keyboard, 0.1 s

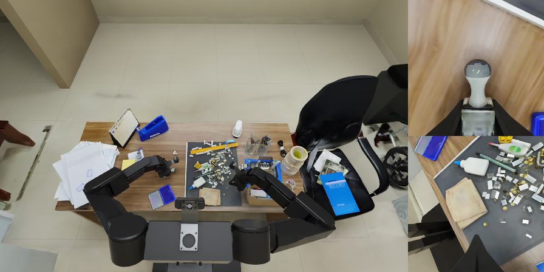R 144 1120 430, -61 79 7, 52 33 79, 0. L -216 1244 547, 22 97 11, 41 1 -91, 31. Camera 1263, 0 84 54, 100 0 0

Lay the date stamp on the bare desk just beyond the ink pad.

L> d1 x13
